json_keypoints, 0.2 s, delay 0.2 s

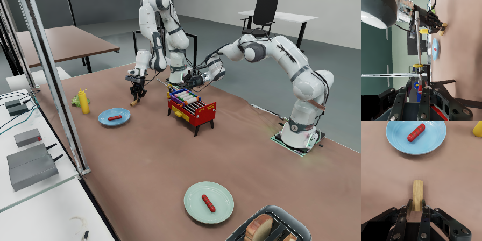R 453 -422 26, 35 15 -93, 38 -92 0, 24. L 244 -185 158, 100 -6 0, 0 0 -100, 24. Camera 1126 908 806, -53 -65 -55, -78 63 0
{"right": {"points": [411.4, -439.5, 137.5, 444.7, -401.2, 26.5, 461.7, -442.3, 26.3]}, "left": {"points": [123.9, -178.5, 157.8, 243.8, -185.0, 136.2, 243.6, -185.2, 180.3]}}

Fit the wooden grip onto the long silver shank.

{"right": {"points": [415.3, -449.1, 198.3, 452.7, -428.3, 85.7, 460.1, -446.9, 86.5]}, "left": {"points": [123.8, -178.6, 157.9, 243.7, -185.2, 136.3, 243.6, -185.3, 180.2]}}
